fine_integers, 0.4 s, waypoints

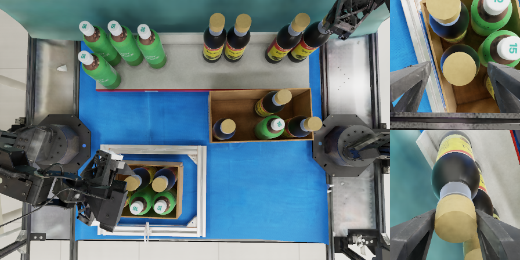R 297 -309 291, -1 1 -100, -90 43 1, 35. L -97 177 272, -12 -46 -88, -96 27 0, 54. Camera 3 2 870, 6 2 -100, 0 -100 -2
29684,-30918,29079,16806,-26527,-122,3475,-9692,17701,27173,16459,-21608,4214,5387

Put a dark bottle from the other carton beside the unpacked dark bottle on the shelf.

29664,-30937,27209,16779,-26495,-127,0,-9655,17788,23255,16468,-21632,4170,5448
